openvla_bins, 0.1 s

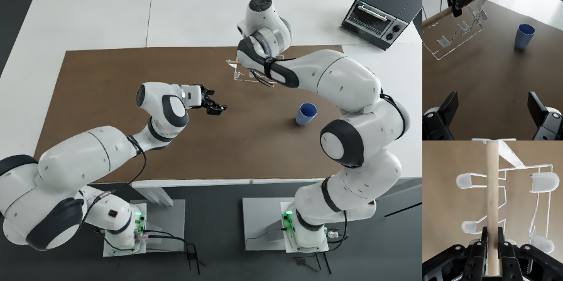R 185 -332 1072, 11 25 96, 22 -95 22, 14. L 35 -160 975, 72 -7 69, 51 73 -46, 87. Camera 1074, -1 -41 -91

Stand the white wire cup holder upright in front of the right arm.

133 127 128 124 125 127 0 137 129 130 129 128 129 255
